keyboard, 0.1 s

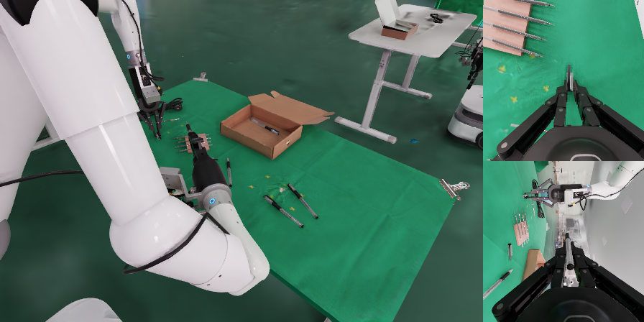R -135 490 705, -32 0 95, 0 -100 0, 8. L -311 648 955, 16 94 -29, -88 0 -48, 11. Camera 663, 0 63 77, 100 0 0

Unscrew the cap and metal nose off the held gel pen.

R> x8 L> w1 z13
